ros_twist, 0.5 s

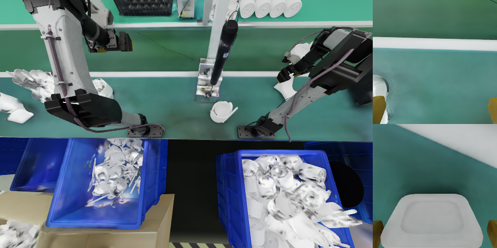R 309 -502 72, 0 1 -100, 38 -92 -1, 94. L 276 357 307, 45 1 -89, 2 -100 1, 94. Camera -154 53 692, 28 3 -96, 2 -100 -3

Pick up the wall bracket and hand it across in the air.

right_twist: {linear: {x: 0.000, y: 0.001, z: -0.033}, angular: {x: 0.00, y: 0.00, z: 0.00}}
right_gripper: {position: 0.094}
left_twist: {linear: {x: 0.000, y: 0.000, z: 0.000}, angular: {x: 0.00, y: 0.00, z: 0.00}}
left_gripper: {position: 0.094}
